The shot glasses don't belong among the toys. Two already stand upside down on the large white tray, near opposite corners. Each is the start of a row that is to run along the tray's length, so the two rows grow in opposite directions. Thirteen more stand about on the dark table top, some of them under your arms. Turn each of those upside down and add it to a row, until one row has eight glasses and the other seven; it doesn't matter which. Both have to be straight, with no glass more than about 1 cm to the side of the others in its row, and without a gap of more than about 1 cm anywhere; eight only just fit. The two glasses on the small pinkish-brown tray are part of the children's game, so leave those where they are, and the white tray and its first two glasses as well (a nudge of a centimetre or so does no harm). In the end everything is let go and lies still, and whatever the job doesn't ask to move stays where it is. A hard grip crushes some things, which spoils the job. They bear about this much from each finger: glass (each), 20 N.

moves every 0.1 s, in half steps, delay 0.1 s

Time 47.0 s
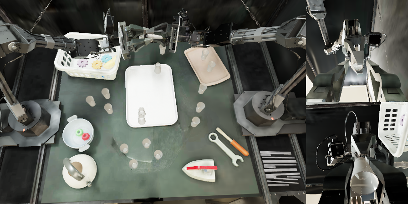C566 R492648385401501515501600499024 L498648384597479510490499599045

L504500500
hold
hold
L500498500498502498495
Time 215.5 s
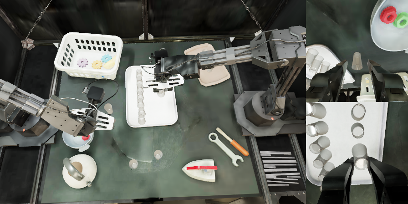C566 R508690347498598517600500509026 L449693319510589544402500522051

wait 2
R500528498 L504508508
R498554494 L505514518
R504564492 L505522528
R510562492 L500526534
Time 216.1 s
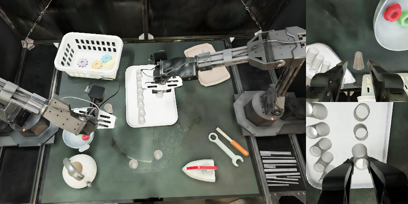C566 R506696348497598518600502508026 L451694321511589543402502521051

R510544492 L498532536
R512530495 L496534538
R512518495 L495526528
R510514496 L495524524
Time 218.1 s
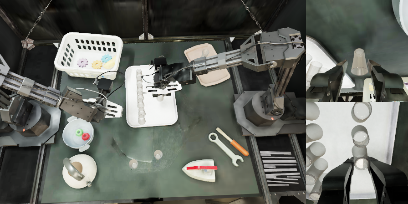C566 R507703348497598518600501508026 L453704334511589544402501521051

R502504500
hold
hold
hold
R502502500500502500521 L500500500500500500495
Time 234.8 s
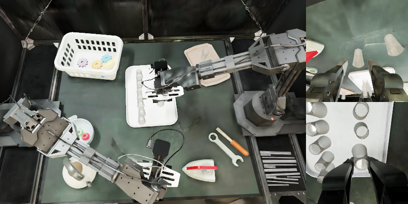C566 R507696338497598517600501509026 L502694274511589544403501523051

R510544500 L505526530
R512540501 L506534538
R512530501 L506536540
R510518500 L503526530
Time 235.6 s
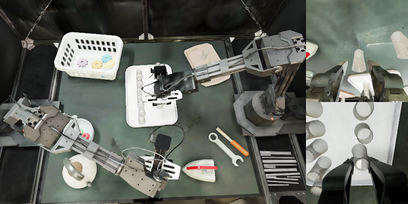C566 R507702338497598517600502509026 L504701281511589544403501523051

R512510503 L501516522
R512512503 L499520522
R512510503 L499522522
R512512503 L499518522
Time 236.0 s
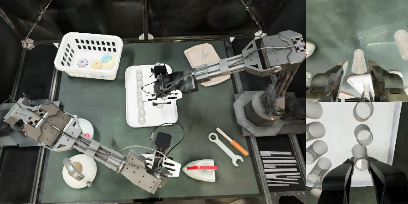C566 R507702339497598517600501509026 L505702282511589543403501523051

R508508504 L499514520
R508508500 L497510514
R506504500 L497510512
R508506500 L496508510
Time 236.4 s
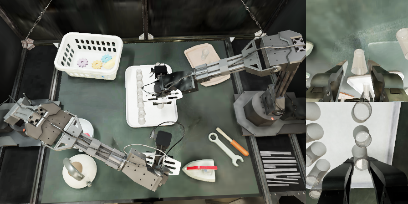C566 R507703339498598517600501509026 L505703283511589543403501523051

R508506500 L496508510
R506504500 L496508510
R506504502 L498506508
R504502500 L498506506
R504502500 L500504504
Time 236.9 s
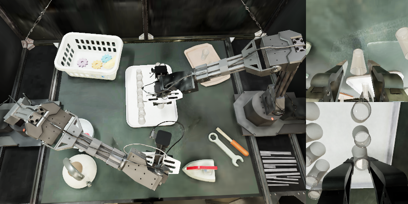C566 R507703339497598517600501509026 L504704284510589544403500523051

L500504502
hold
hold
hold
L498504500
L500504500
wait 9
R500502500500500500521 L500500500500500500495
R500502500500500500521 L500502500500500500495
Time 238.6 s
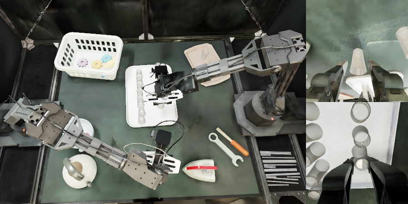C566 R509704339499598517600500508033 L504704285510589544403500522049

R496498498500500502512 L500502500500500500490
R490494498 L500500500500500500490
R492494498 L498502500500500500490
R494494500 L500500500500500500490
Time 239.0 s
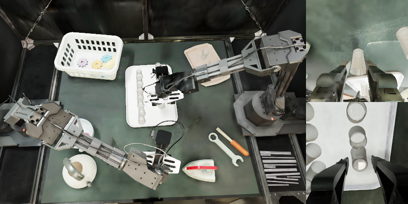C566 R509704339499598517600499508045 L505704285510589544403500522036

R494494500 L498500500500500500490
R494494498 L498500502500500500490
R494494498 L500500502500500500495
R494494500 L500498500500500500495
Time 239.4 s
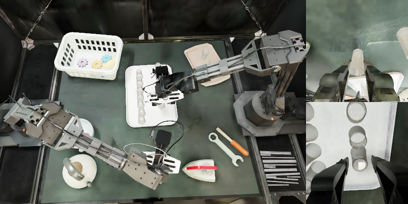C566 R509704339499598517600499508045 L505704285510589544403500522031

R494496498 L500498500500500500495
R494494498 L498498500500500500505
R496496500
R498498500
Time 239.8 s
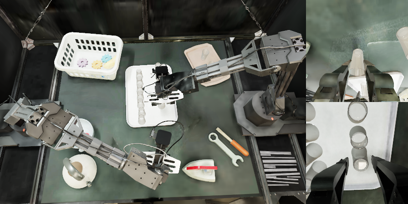C566 R508704339499598517600500508045 L505704285510589544403500522032

R498496500
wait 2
R500468500506494506500 L502470500498500490500
R500438500512490511500 L502442500497500482500
R504420502519482517500 L504410506493502468500
R512420505525476519500 L503388514492504460500
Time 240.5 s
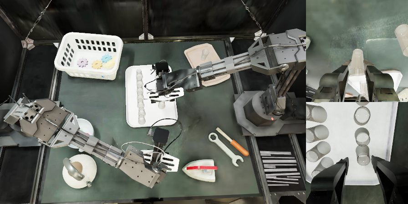C566 R507694340490597523599507513045 L504698287517589543403508521032

R521422517527470521500 L500382534492508456500
R529424525527468521500 L494388554492512458500
R536428540525466521500 L491400576494514462500
R540432548525466519500 L490408594494514466500
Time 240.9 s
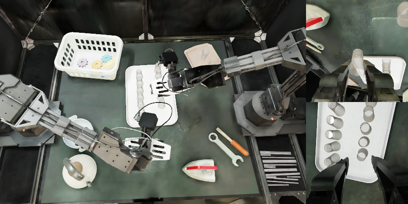C566 R510678344470589534593520532045 L503680294541584537409533525032

R541436560523466519500 L487418602493514470500
R545440570521466519500 L485426601493516472500
R539452572519470515500 L486440589495516476500
R533464562515476513500 L489450578497514482500
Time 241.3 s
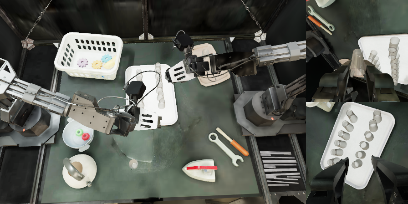C566 R516663355449578537580527554045 L500666313557577529418550529032

R528474553512478511500 L489460568497512484500
R526480549510478510500 L489462568495512486500
R522484549510480510500 L491464570495512486500
R520488545508480508500 L491466572495510486500
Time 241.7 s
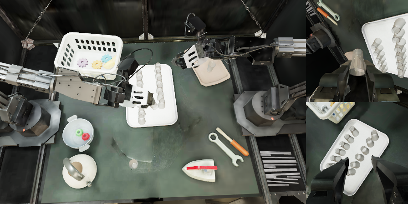C566 R521655364437570535568528567045 L497659325565572522425558533032

R516494541506482508500 L491470570493508484500
R514498539504486508500 L491470572493508484500
R510504534502488508500 L495474564493508486500
R508504534502486508500 L495478568493506486500
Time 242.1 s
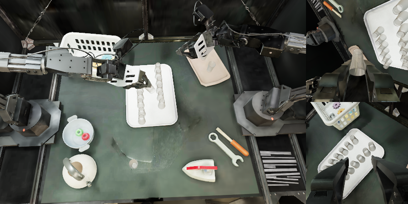C566 R523650370429563531558527577045 L494654338572567516432565535032

R506504536502486510500 L493478572491506484500
R505510528498492508500 L498482554493502486500
R503512528498492510500 L497484558491500486500
R501512530499486512500 L497486560491504486500
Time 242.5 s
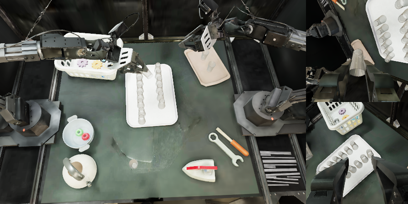C566 R524647375422556527548527584045 L492651348578562510439571535032

R503516528498490508500 L498488556493502488500
R501520526496492510500 L495492566489498485500
R497524524497488512500 L495496568489500483500
R497524526497488512500 L495502576489498483500
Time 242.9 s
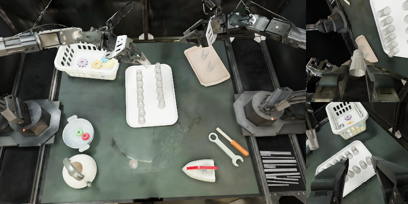C566 R524645379415549522537525589045 L490648359584555506447578533032

R491526526497488516500 L494506582485494481500
R483524521501486520500 L494508580483492479500
R481524519499486520500 L495508578483492479500
R465522512503490526500 L495506576483486473500
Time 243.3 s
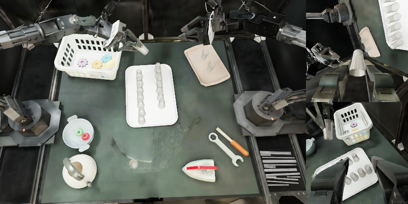C566 R522645383409537516525523594045 L487647373589544506456586526032

R454522508507490532500 L495506574483480471500
R438522503508496536500 L499508558483474469500
R426520497508500536500 L502508544483470469500
R422522493510502536500 L505508526483470467500
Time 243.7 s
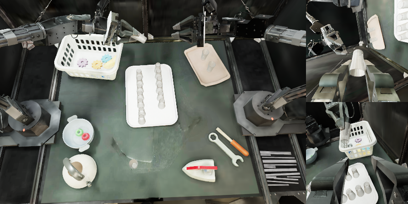C566 R513645385402515514517515597045 L486647383595528516470594514032

R428522495512504535500 L505508516485472469500
R454522496505506522500 L508510508489480479500
R464520498509502520500 L512508501489484477500
R466520500515498523500 L512508501491484474500
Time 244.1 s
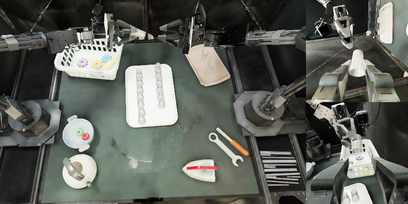C566 R503645384401497516516508598045 L485646386595514529484599505032

R470518499511496519500 L510510500491486480500
R472514501505496512500 L518510499493492486500
R472510501504496508500 L524512499496496490500
R474512501504496504500 L526512497498500492500
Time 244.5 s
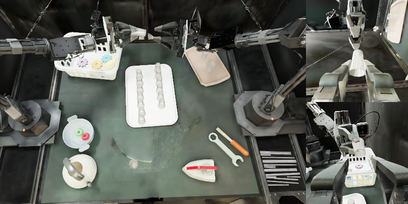C566 R498646384402487513513502599045 L486646386593504536495600501032

R476512499502498504500 L524512497
R478512499502498504500 L524508497500500496500
R478510499502496504500 L524506497500500494500
R478512499 L526504497500500494500
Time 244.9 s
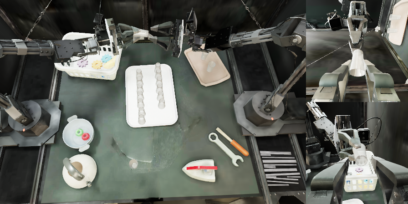C566 R495646384402484511511500599045 L488647386593502536498600499032

R482514497502498502500 L524502499
R486514495 L520500501
R490510498 L516500501
R494512500 L514498499
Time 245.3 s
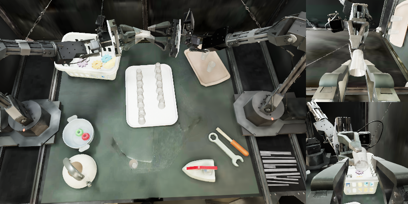C566 R493646384402482510511499599045 L489647386593501537500600498032

R496514500 L514500501
R496512498 L514502501
R496512498 L512500499
R496508498 L506500498
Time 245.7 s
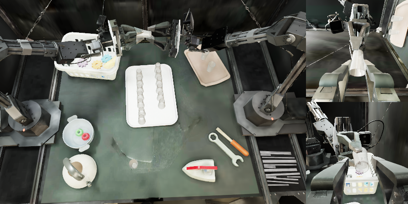C566 R493647385402482510511499599045 L490648386593501536500600499032

R498506500
hold
hold
hold
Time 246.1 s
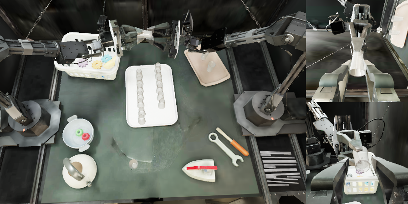C566 R493647384402482510510499599045 L491647386593500536500600500032

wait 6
R500502498500500500495
R500500500500500500495
R500500500500500500490
R500500500500498500490
R500500500500500500490
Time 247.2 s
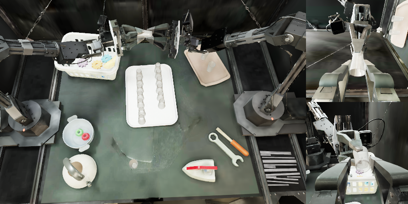C566 R492647384402482510510499599033 L491647386593500536500600500032

R500500500500500500490
R502500500500500500490
R500502498500498498490
R500500498500498500490
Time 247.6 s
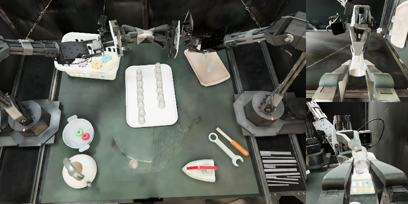C566 R493647385402482510511499599025 L491647385593500536500600500032

R500500500500500500495
R500500500500500500495
R500500500500500500495
R500502498500500500505
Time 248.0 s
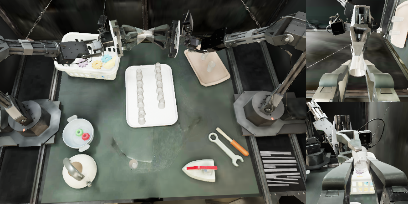C566 R493647385402482510510499599025 L491647385593500536500600500032

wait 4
L500500500500500498521
R502502500 L500500502500500500521
R524500497494504494500 L480502501502502508512
R546500496488508489500 L462502504503502516500
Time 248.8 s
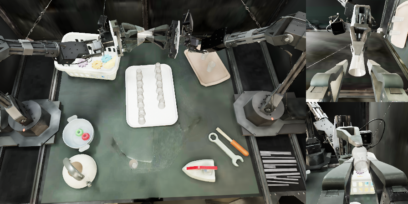C566 R493648384402483510510500599025 L491648385594502535498600500051

R554500500479510481500 L458496504505508524500
R548500506473510473500 L466494498507516530500
R550504512471506467500 L472496491511522533500
R554506512474502463500 L477492485515526533500
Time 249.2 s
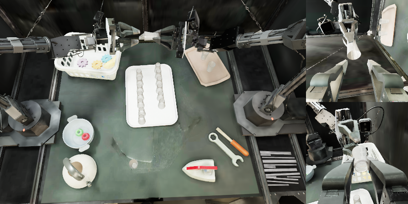C566 R500647382401499514513513598025 L485650384595517526482598501051

R561506515476502461500 L475488473517528531500
R567506515480502459500 L474490465519530531500
R567502517484506459500 L470488451521528531500
R567498519488510459500 L469488443523526531500
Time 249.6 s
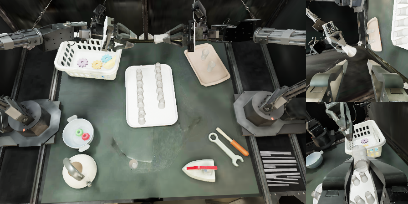C566 R511649382404525510518528594025 L481650377593535510464592513051

R555496520492516466500 L469488433521520529500
R547494520495518470500 L475490421519516527500
R537494518497518476500 L479490425517512523500
R529496513497520478500 L479496427517506523500
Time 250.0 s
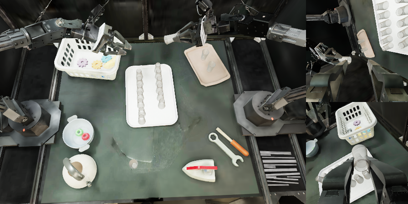C566 R519650383412545515531531590025 L476648364587550504451583526051

R524498507495522480500 L479504427517500523500
R518496503497520482500 L485506431515500519500
R516500499499522482500 L487508431515498517500
R516502497497526480500 L487510431513494517500
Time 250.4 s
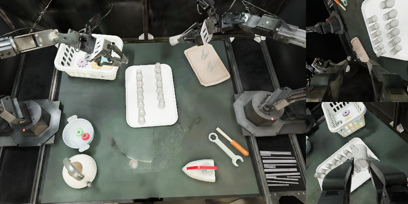C566 R524652382421557522547532582025 L473650351579561508440574530051

R511504488497528480500 L489512425515494517500
R509504486499528480500 L491514426517496517500
R503508480499526480500 L493516428517496519500
R501510478499526482500 L493520428517494521500
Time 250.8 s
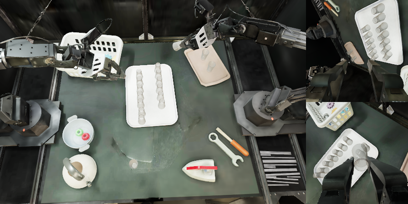C566 R526655377435569530565531569025 L471652337571569516430565530051

R497504486501518486500 L496512446513496513500
R493508486501516488500 L502514446513494513500
R491512482497518488500 L505518442511490515500
R489516471495520488500 L507522424511492519500
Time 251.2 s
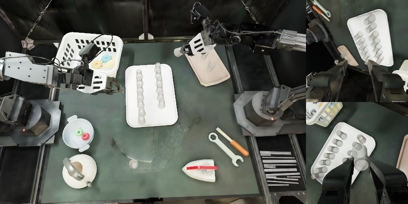C566 R526658372446577535577527558025 L470656327562575524422555529051

R489508481496512492500 L506512450510496510500
R489510479496512492500 L508514452508494510500
R485512473494518490500 L510520446507490512500
R482518461491520488500 L509528424507490516500
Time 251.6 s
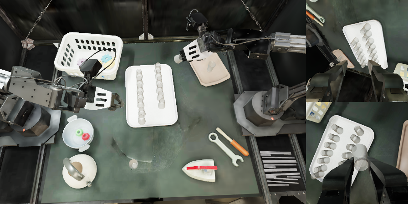C566 R526662367456582536584524548025 L470660317553579530416546527051

R483510473494512492500 L508518448506496510500
R483510475494512492500 L508518452505494512500
R479516469492518492500 L512522444505490514500
R476522457490520490500 L511528426507492518500
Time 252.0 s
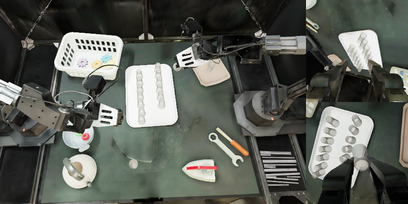C566 R524665360466587535590520538025 L471664307544583535410537525051

R481514469494512492500 L508520444504496510500
R479514469492512492500 L510520450503496512500
R476518463488516489500 L514526445503492516500
R470524451487518487500 L515534429505492520500
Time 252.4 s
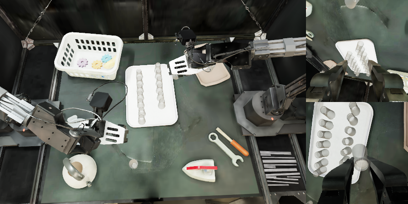C566 R522669353477592532595514528025 L472668296534586539407526524051

R477514467492512494500 L510522448503496512500
R475516467490512494500 L510522450503496512500
R472520461486516489500 L516530445503496518500
R468528451485518487500 L517540433503496524500
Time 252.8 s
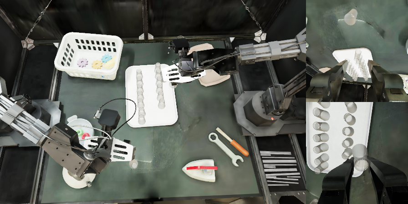C566 R519674346487595527598508519025 L474674287523588542404515522051

R464534446487516487500 L519544433503500520500
R462538448486512489500 L517546437503500516500
R464538452488510491500 L516542445503500512500
R469528467492508496500 L512530458502500508500
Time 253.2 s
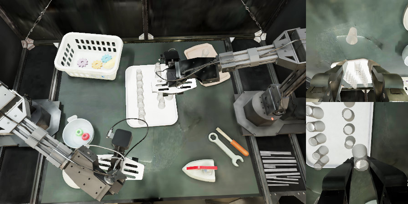C566 R514681336497598519599501510025 L477683276512589543402502522051

R475524477496506500500 L511524472
R479524483 L511522480
R481522487 L509522484
R480518489 L507516484
